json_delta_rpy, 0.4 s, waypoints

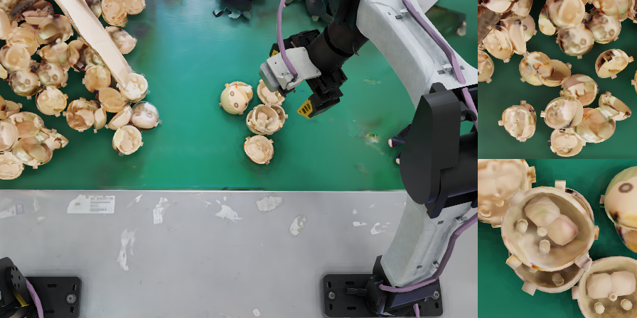R 337 -145 93, -18 41 -90, 86 50 6, 75. L 277 347 302, 47 0 -88, 1 -100 0, 94. Camera -7 -8 849, 28 -6 -96, -1 -100 6

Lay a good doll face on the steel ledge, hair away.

{"right": {"position": {"x": -8.3, "y": -1.6, "z": 0.7}, "rotation": {"roll": 1.0, "pitch": 2.8, "yaw": -0.4}}}
